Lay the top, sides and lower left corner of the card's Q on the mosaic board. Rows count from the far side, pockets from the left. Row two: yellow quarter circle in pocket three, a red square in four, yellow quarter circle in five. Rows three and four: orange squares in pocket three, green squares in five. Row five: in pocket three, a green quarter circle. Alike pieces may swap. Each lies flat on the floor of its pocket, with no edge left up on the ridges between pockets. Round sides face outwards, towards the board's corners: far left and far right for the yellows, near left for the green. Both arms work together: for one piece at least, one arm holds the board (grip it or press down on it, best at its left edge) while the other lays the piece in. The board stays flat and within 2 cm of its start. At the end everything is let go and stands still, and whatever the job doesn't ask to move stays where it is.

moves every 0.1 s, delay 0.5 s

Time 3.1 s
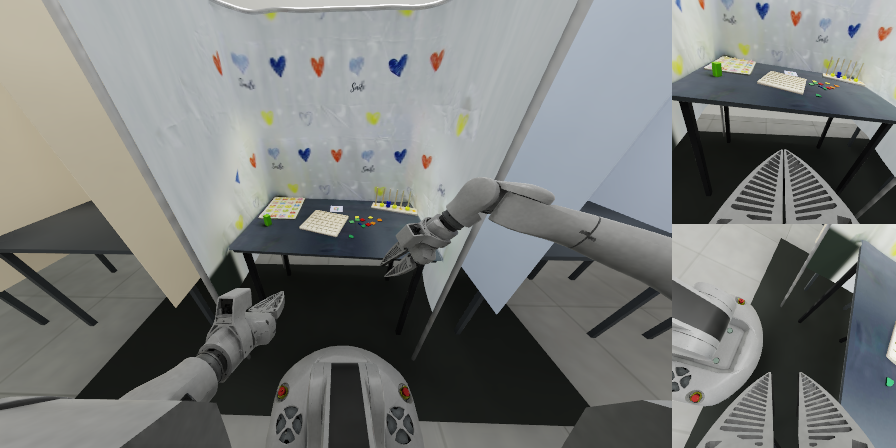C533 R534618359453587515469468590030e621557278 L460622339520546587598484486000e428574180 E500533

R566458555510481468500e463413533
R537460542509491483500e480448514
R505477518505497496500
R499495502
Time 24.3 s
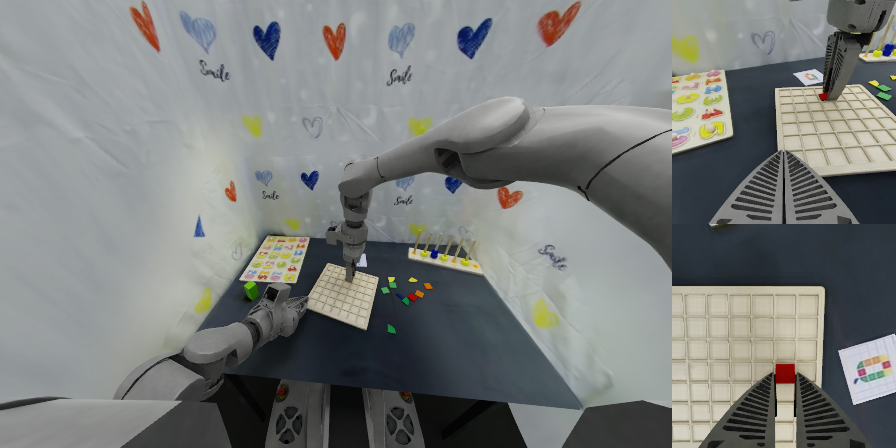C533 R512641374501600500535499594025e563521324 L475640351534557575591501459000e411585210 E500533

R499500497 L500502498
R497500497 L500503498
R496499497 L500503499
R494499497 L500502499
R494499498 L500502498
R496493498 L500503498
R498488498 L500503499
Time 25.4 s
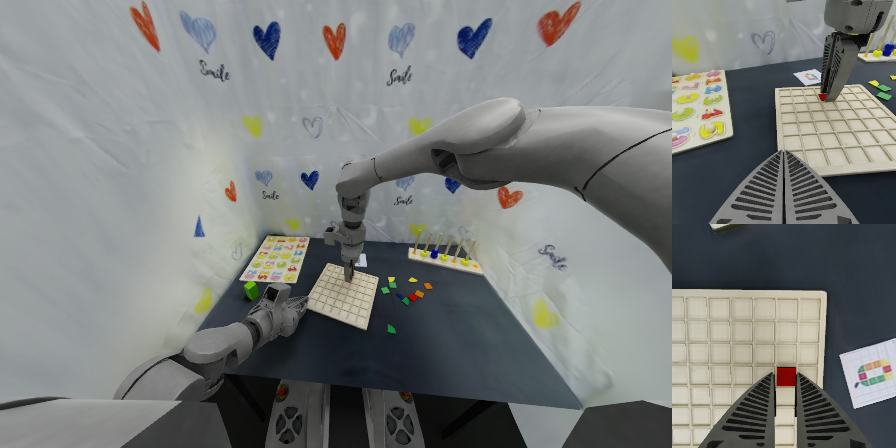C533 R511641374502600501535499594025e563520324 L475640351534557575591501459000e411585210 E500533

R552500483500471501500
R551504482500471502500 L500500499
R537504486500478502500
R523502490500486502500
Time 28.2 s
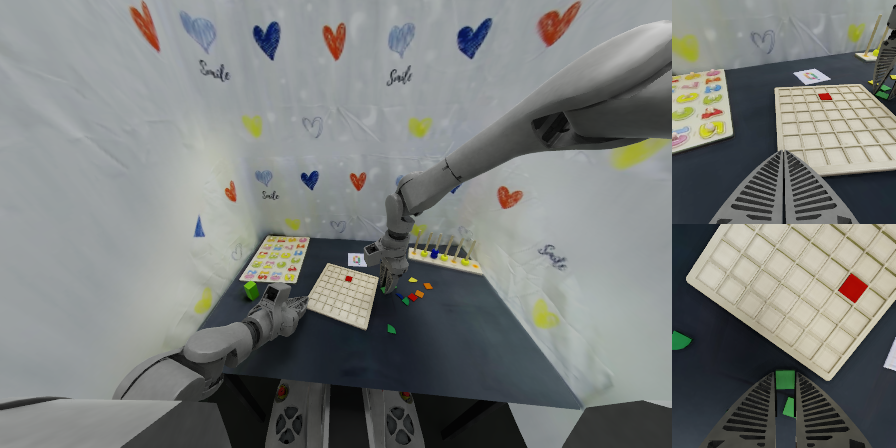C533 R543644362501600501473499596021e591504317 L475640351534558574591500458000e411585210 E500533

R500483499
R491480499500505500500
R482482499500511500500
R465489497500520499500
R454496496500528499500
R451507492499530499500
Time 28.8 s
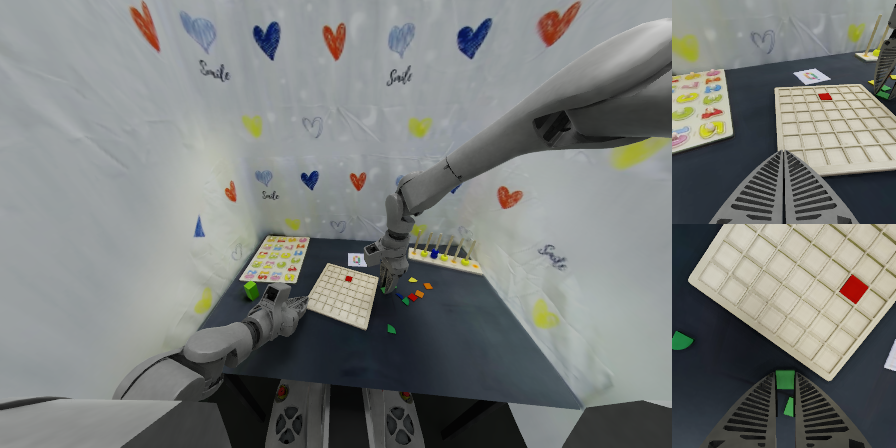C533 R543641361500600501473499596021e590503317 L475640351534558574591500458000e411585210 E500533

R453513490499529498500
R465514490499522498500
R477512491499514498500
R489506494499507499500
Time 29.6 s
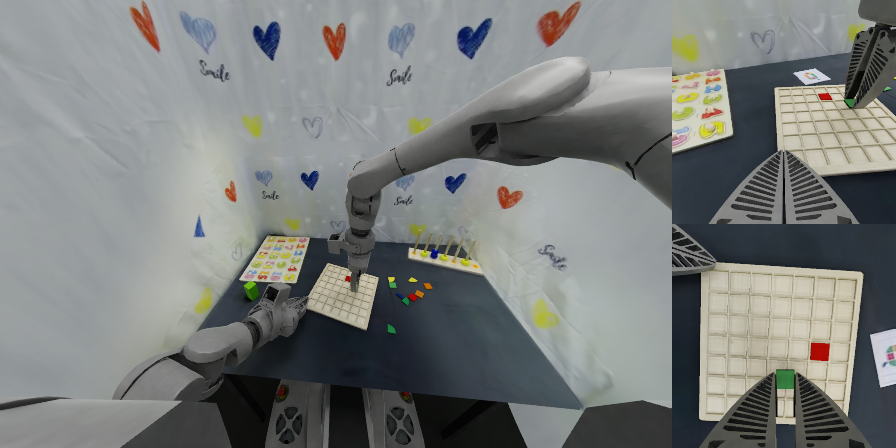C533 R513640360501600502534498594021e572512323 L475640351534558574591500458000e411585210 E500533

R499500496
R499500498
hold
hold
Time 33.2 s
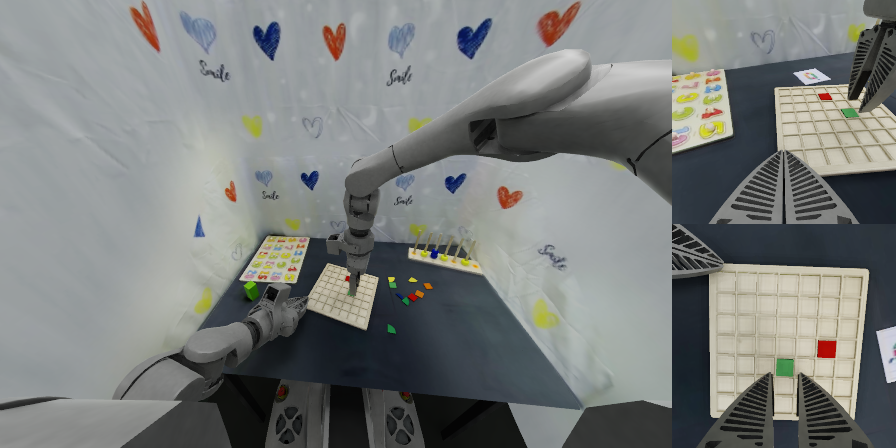C533 R518638358502600500529499596030e575509322 L475640351534558574591500458000e411585210 E500533

R557494511500490501500
R555494511501490502500
R553495510501490502500
R548496510501491501500
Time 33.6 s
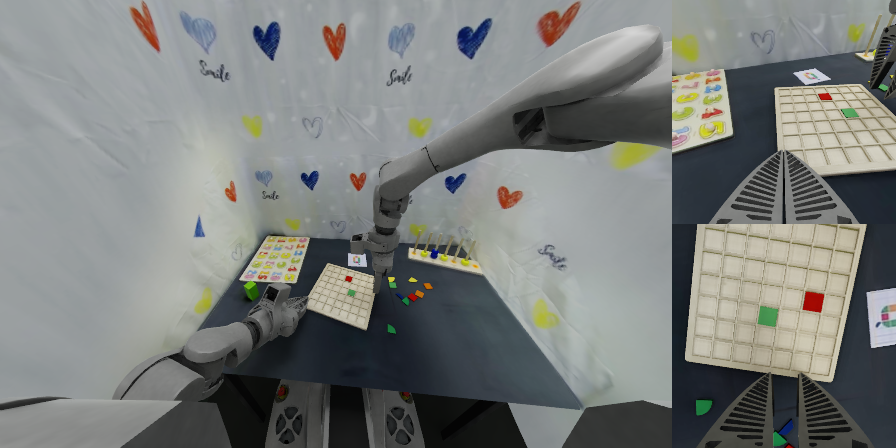C533 R539638361502600500516499599030e589505317 L475640351534558574591500458000e411585210 E500533

R544497511501492501500
R537502509501493501500
R531507508500495501500
R520508506500497501500
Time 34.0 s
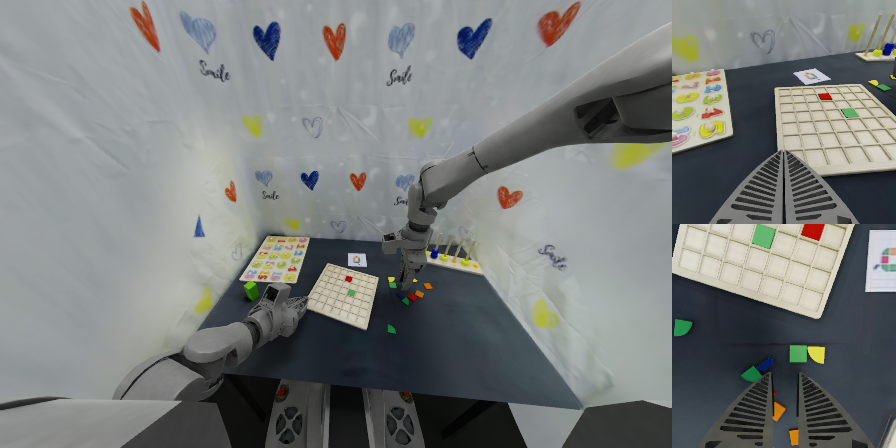C533 R564638363502600500500500600030e602502310 L475640351534558574591500458000e411585210 E500533

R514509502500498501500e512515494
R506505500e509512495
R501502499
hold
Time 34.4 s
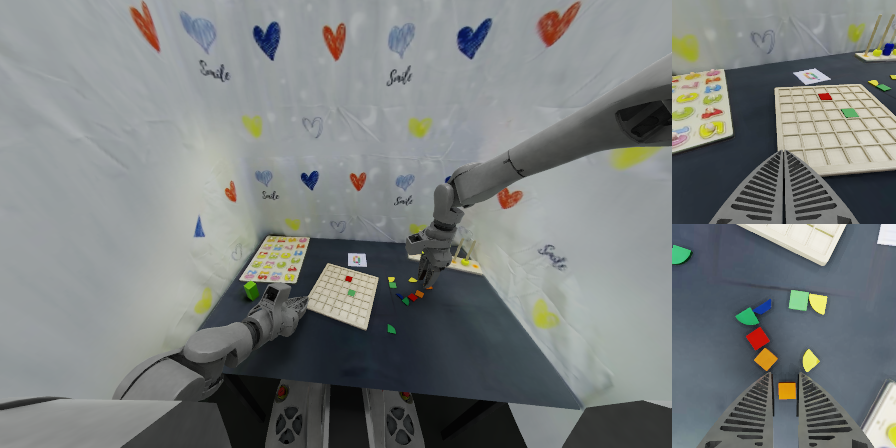C533 R581639367502600501489499599030e610502305 L475640351534558574591500458000e411585210 E500533

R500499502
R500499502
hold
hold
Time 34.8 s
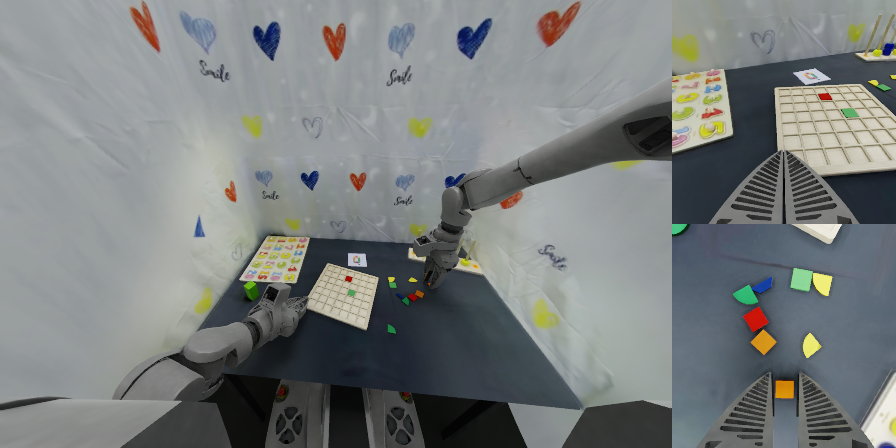C533 R584642366501600501487500599030e612506303 L475640351534558574591500458000e411585210 E500533

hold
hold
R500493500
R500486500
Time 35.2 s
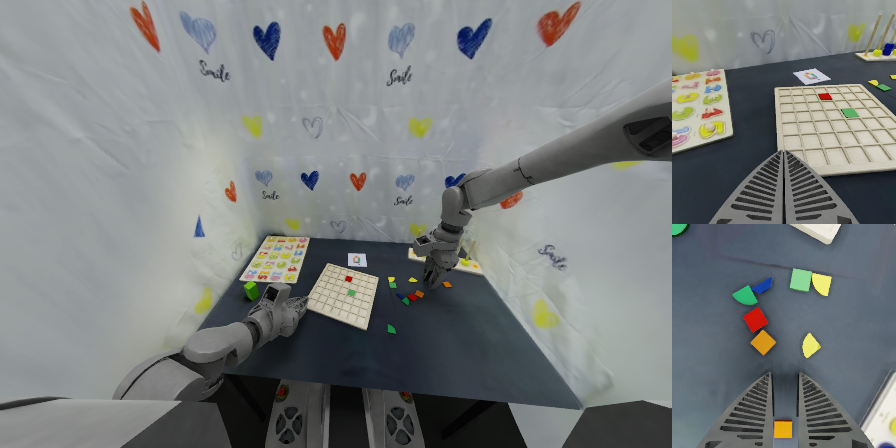C533 R584641367501600501487499599030e613506303 L475640351534558574591500458000e411585210 E500533

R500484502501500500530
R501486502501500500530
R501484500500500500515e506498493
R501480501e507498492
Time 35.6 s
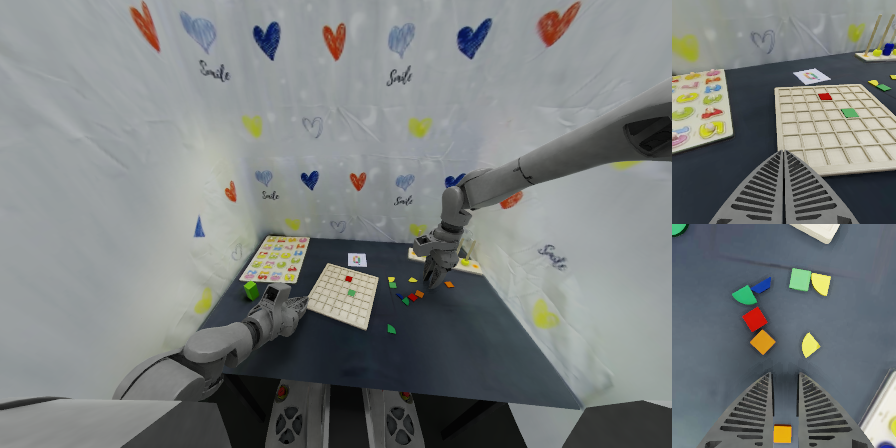C533 R584641366501600500488500599030e613505303 L475640351534558574591500458000e411585210 E500533

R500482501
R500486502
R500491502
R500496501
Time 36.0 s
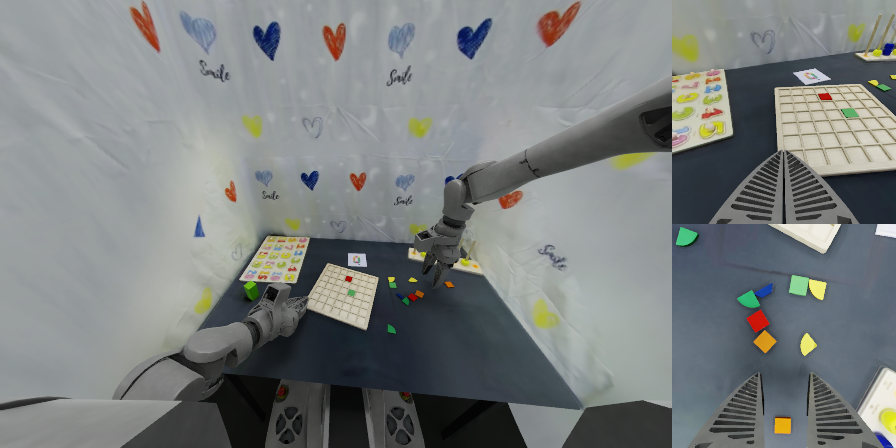C533 R584635366501600500487500599059e614503301 L475640351534558574591500458000e411585210 E500533

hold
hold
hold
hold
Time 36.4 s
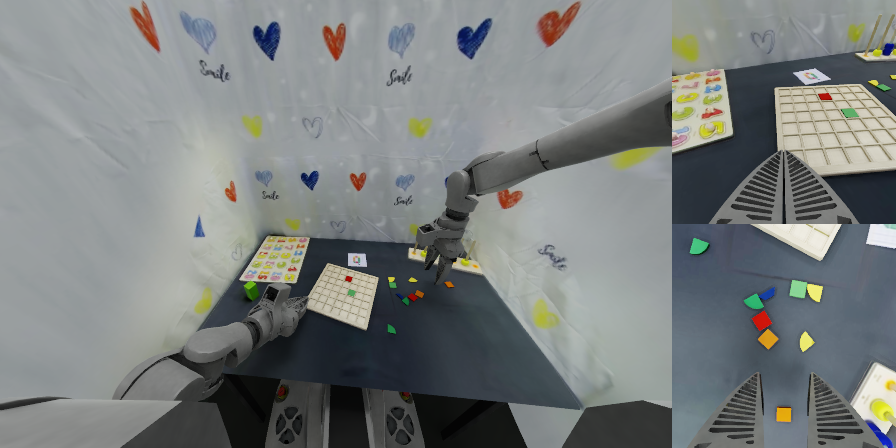C533 R584630367500600501487499599059e615502299 L475640351534558574591500458000e411585210 E500533

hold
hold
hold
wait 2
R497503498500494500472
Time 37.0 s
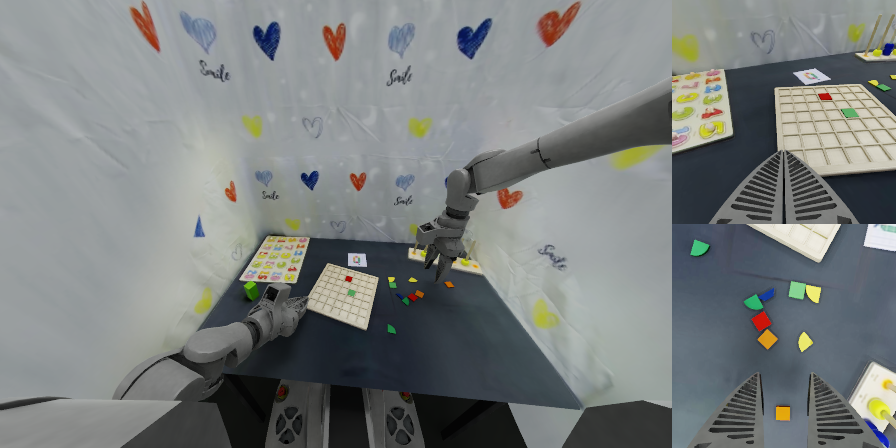C533 R584629367501600501487499599059e615502299 L475640351534558574591500458000e411585210 E500533

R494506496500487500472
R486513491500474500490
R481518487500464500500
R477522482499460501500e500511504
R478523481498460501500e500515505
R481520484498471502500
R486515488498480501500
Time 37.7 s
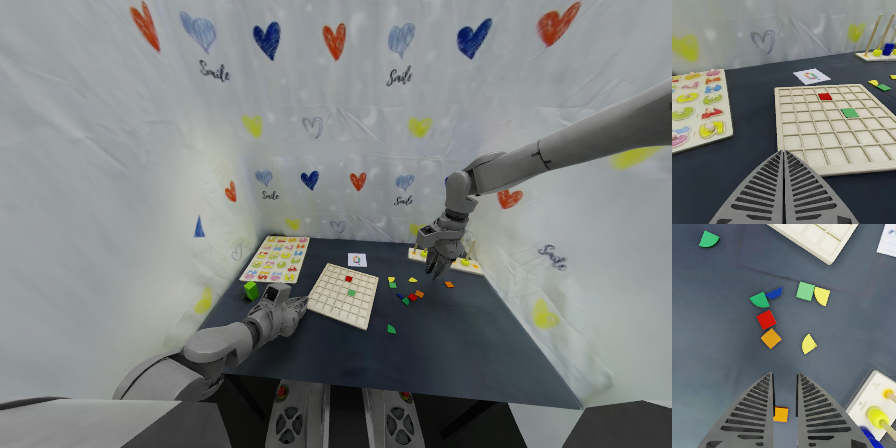C533 R583632366502600502468498595030e615502299 L475640351534558574591500458000e411585210 E500533

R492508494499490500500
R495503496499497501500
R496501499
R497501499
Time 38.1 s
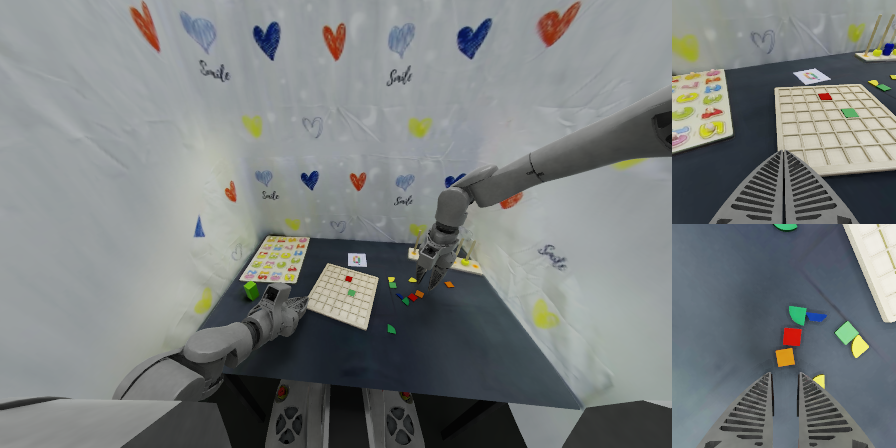C533 R576639359500600502425499566031e615505300 L475640351534558574591500458000e411585210 E500533

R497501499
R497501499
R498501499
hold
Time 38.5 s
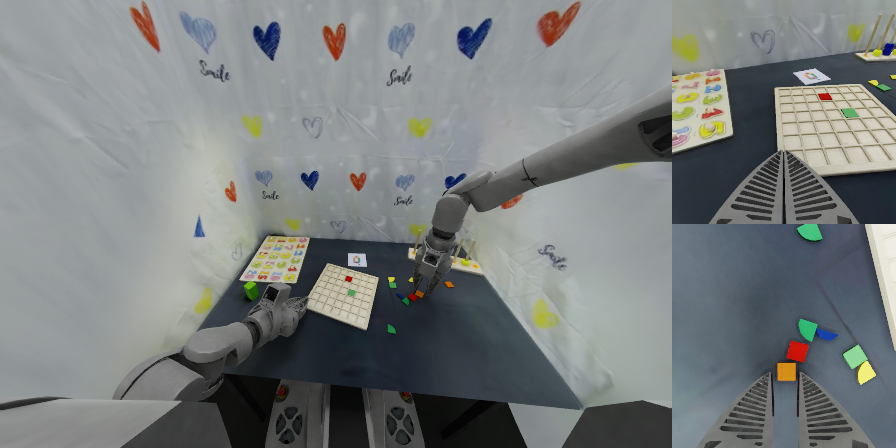C533 R575641358500600501420499560031e614506301 L475640351534558574591500458000e411585210 E500533

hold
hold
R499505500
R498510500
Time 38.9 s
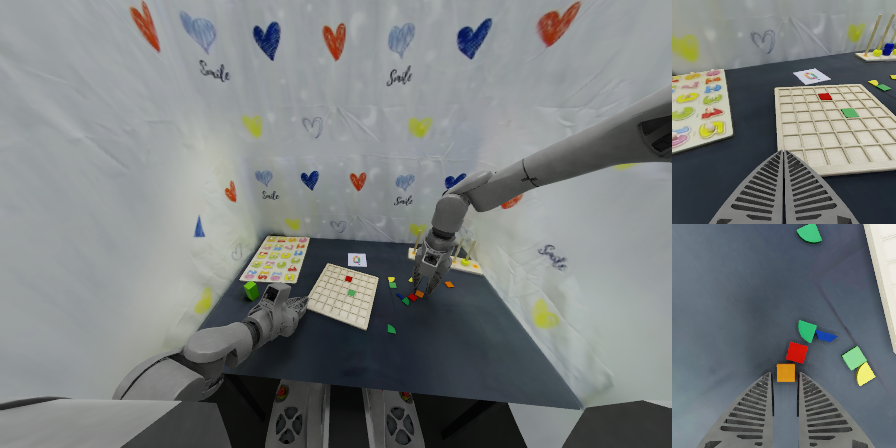C533 R574641358500600501420499560031e614506302 L475640351534558574591500458000e411585210 E500533

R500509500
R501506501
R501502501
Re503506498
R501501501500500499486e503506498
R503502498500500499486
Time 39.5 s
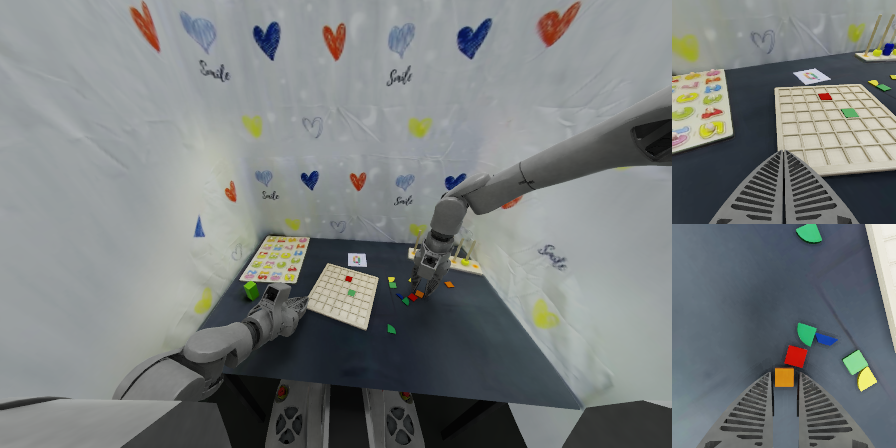C533 R574644357499600501420499559031e614507302 L475640351534558574591500458000e411585210 E500533

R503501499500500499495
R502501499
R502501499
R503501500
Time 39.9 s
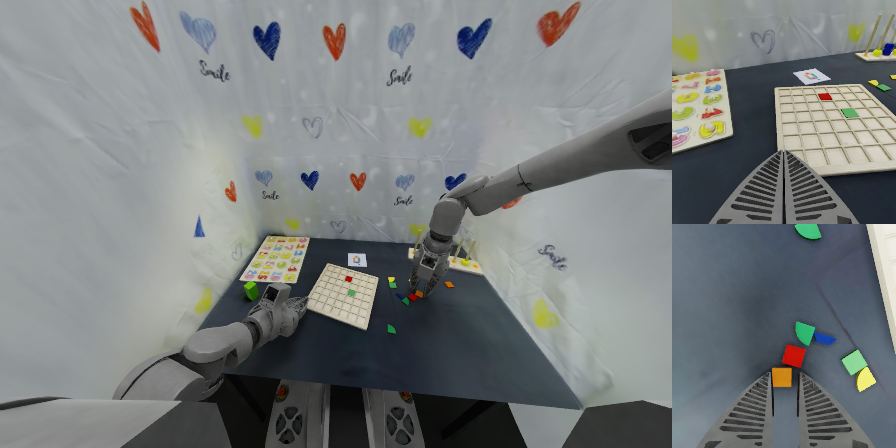C533 R573644358499600501419499559023e614508302 L475640351534558574591500458000e411585210 E500533

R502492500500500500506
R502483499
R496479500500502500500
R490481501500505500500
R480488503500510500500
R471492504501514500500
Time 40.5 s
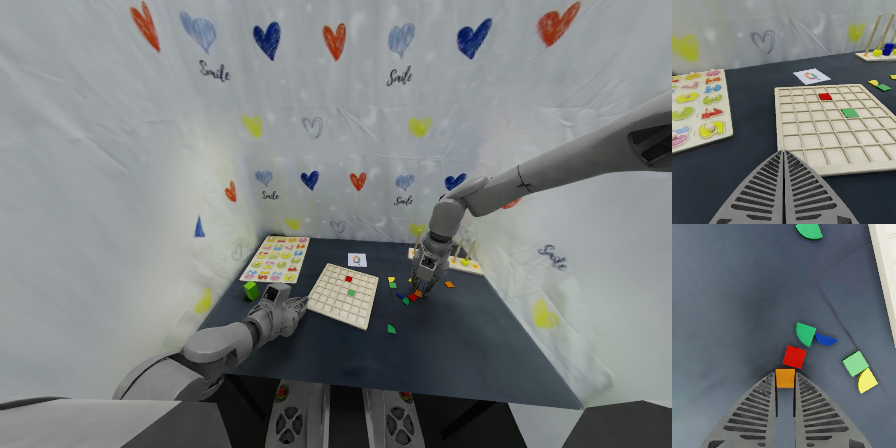C533 R574644358500600501419499559021e615508302 L475640351534558574591500458000e411585210 E500533

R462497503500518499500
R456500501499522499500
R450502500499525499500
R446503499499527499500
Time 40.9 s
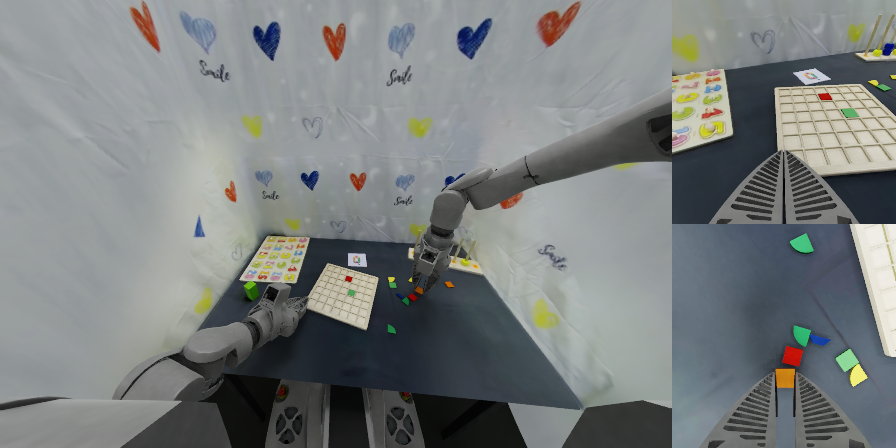C533 R570637358499600501424499565021e613506302 L475640351534558574591500458000e411585210 E500533

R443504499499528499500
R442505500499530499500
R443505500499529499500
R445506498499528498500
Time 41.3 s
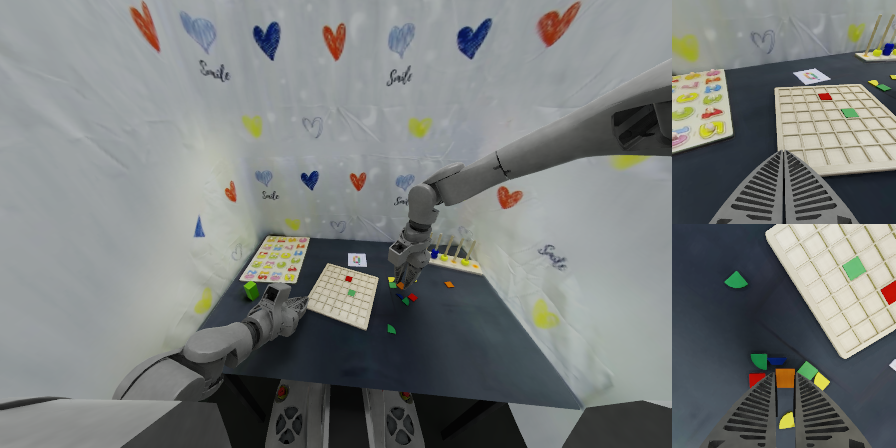C533 R551635360499600501449498586021e604507309 L475640351534558574591500458000e411585210 E500533

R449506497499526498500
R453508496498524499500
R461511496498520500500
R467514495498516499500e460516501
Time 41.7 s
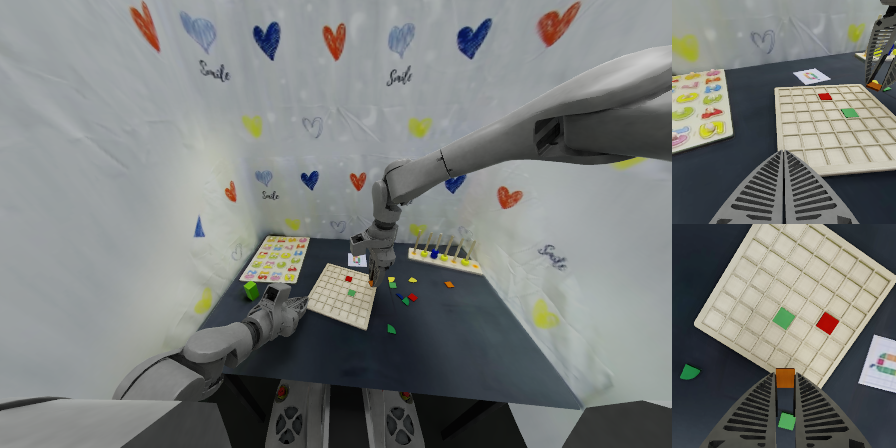C533 R526635363499600502489498599021e587514319 L475640351534558574591500458000e411585210 E500533

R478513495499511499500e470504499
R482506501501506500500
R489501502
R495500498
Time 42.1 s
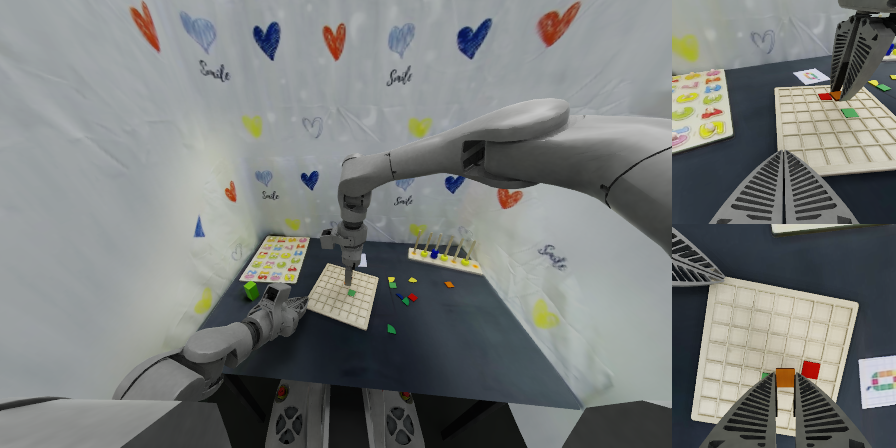C533 R506636365500600502524498597021e568524324 L475640351534558574591500458000e411585210 E500533

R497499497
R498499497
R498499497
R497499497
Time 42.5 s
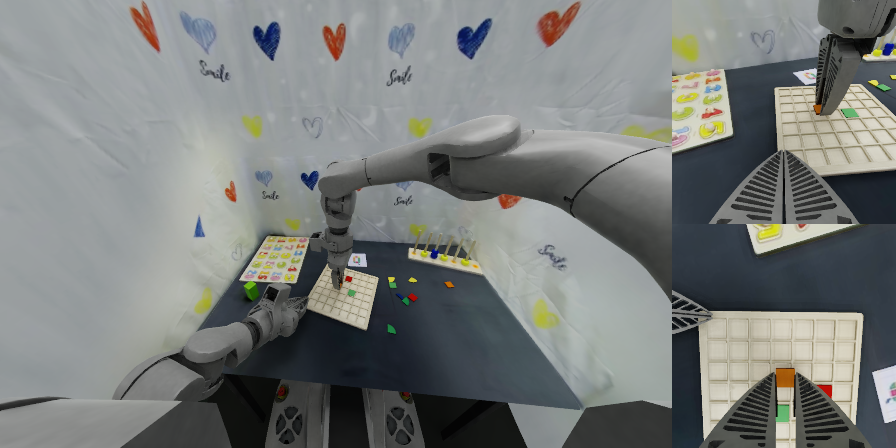C533 R500640365502600502535498594021e558527324 L475640351534558574591500458000e411585210 E500533

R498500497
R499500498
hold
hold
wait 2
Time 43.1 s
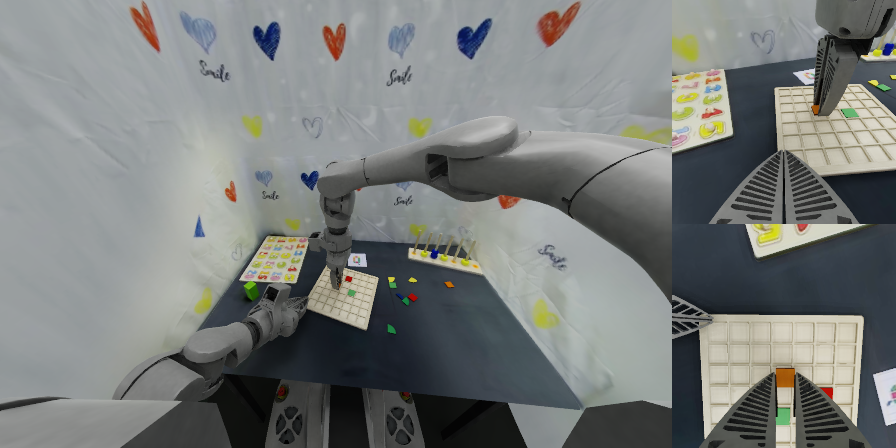C533 R499640364501600501535498594021e558528324 L475640351534558574591500458000e411585210 E500533

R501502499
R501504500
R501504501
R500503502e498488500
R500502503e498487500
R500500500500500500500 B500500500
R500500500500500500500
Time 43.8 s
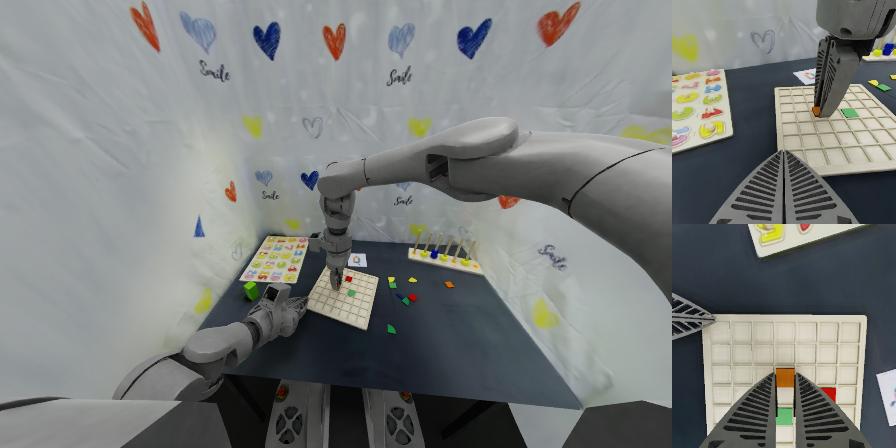C533 R499641363501600500535499594021e558527324 L475640351534558574591500458000e411585210 E500533

R504504500
R503502502
R502501502
R502501503
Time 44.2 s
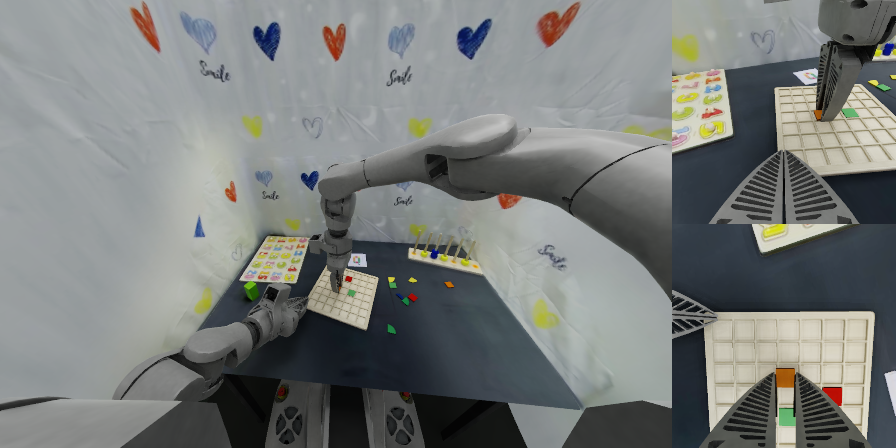C533 R498641362500600499536501593021e558527324 L475640351534558574591500459000e411585210 E500533

R502501503
R502501502
R501501501
R501501501500500500514
R501501501500500500505
hold
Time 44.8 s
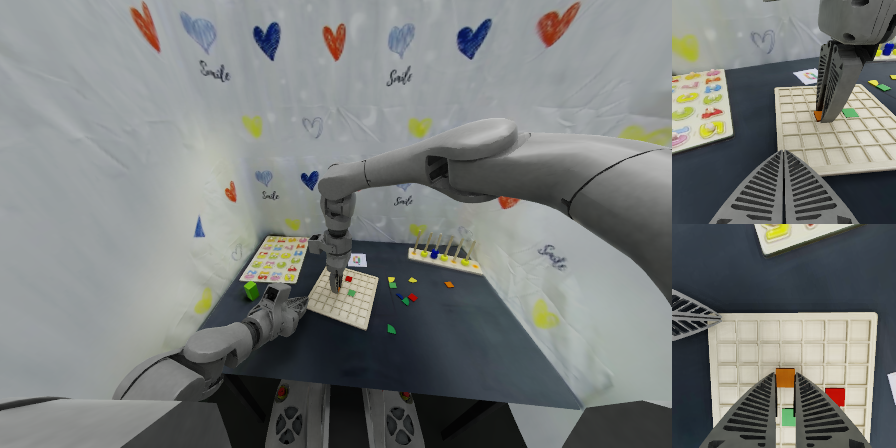C533 R499641362500600498536501593021e558528324 L475640351534558574591500459000e411585210 E500533

hold
hold
hold
hold
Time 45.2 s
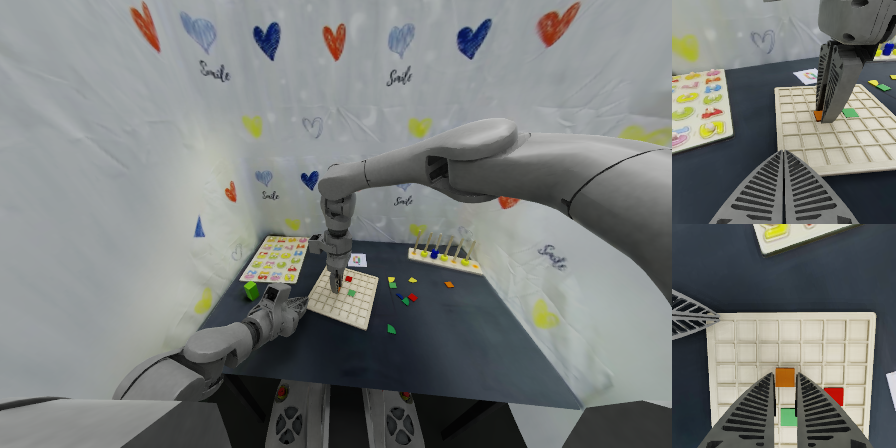C533 R499642362501600499536501593029e558528324 L475640351534558574591500459000e411585210 E500533

R500500504502499500500
R500499508503499499500
R498499506
R497499504e495486500
R496499501e494484500
R500500500
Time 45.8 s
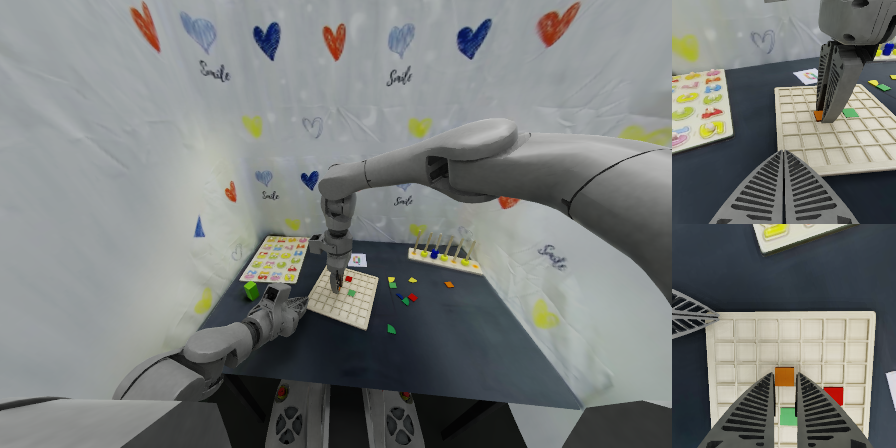C533 R500642362501600499535501593025e558528324 L475640351534558574591500459000e411585210 E500533

R500500500
hold
hold
hold
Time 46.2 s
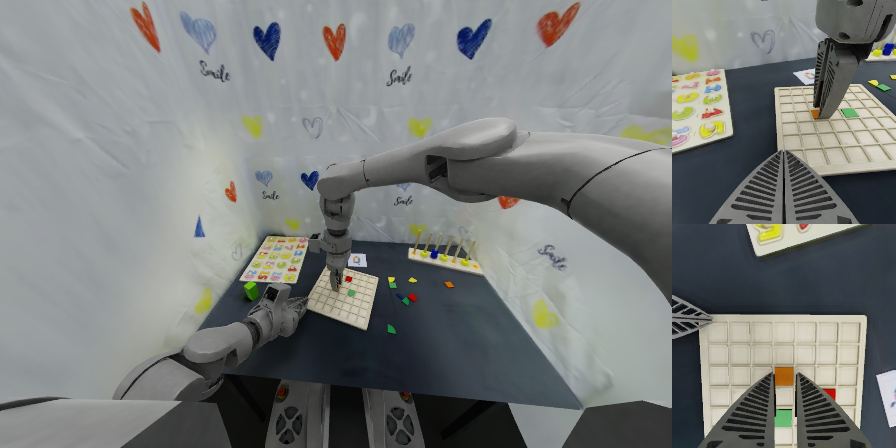C533 R500641365501600502535498594025e558528324 L475640351534558574591500459000e411585210 E500533

hold
hold
hold
hold
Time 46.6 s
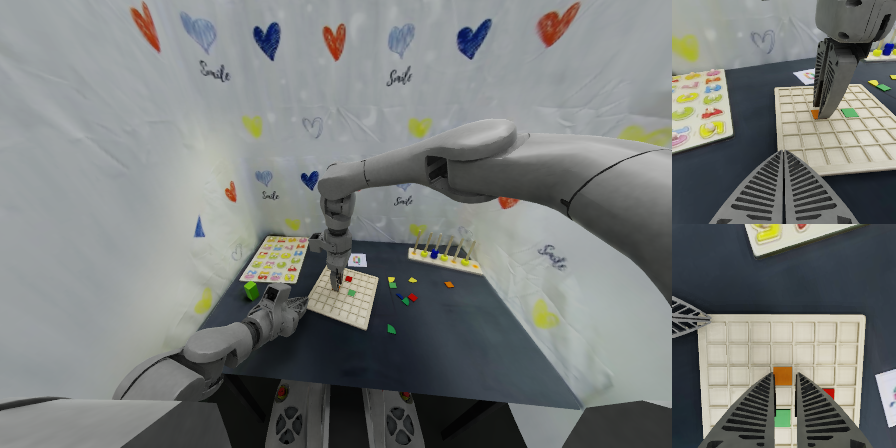C533 R500641365501600501535498594025e558528324 L475640351534558574591500459000e411585210 E500533

hold
R496499497
R492498494
R493495494
R497492497e500480501
R504490494500501501506e508474502
R506485496502502502506
R523490486501506501500
R533495476500509501500e542477499
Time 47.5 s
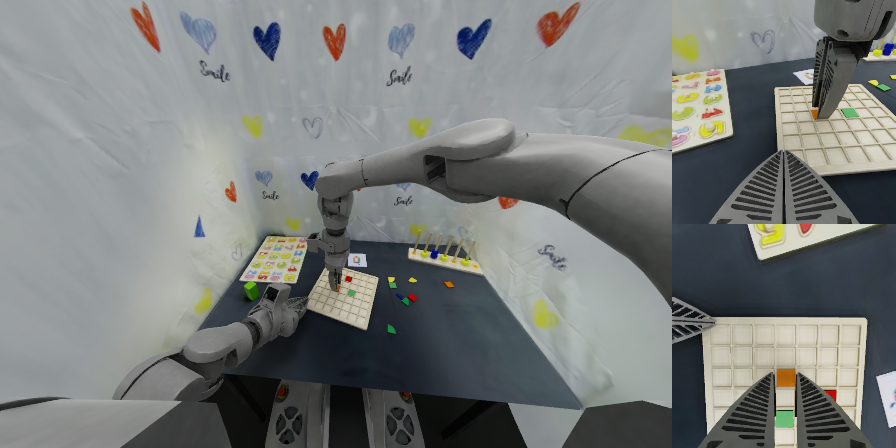C533 R498640363502600501535498594025e558527324 L475640351534558574591500459000e411585210 E500533

R544497468500512500500e552471494
R547494468502513500500
R550496464501513501500
R550499462501514502500
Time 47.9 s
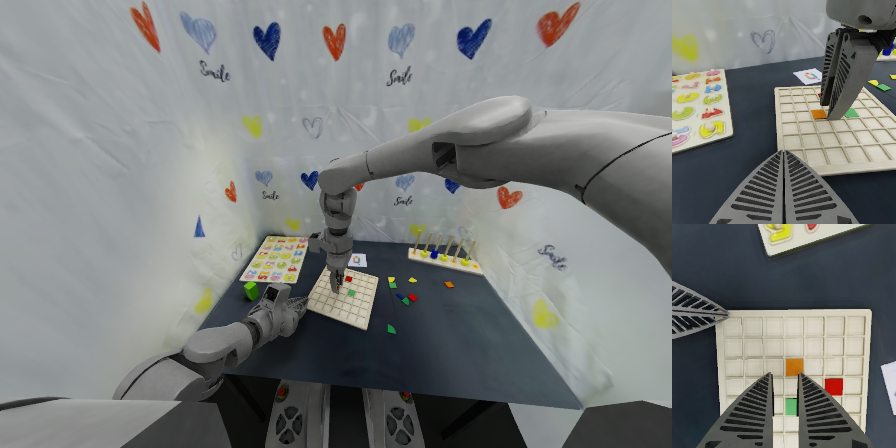C533 R502637358501600501539499592030e565519324 L475640351534558574591500459000e411585210 E500533

R543503466501513501500
R536507470500512501500e542494477
R525508479500508501500
R515505488501506501500
